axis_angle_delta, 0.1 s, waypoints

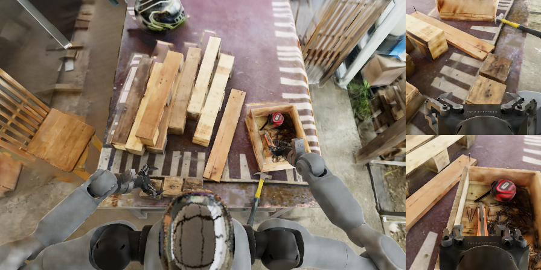R 462 -365 123, 63 17 -76, 25 -97 -1, 63. L 286 161 134, 27 -61 -74, -94 -35 -6, 102. Camera -37 -5 1282, 43 -1 -90, 0 -100 1

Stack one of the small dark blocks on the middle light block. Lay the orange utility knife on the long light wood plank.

right position: 1.5 -0.7 -1.1; rotation: -0.40 0.89 0.21 5.0; gripper: 5.8
left position: -0.2 -3.1 -1.0; rotation: 0.20 0.13 -0.97 9.8
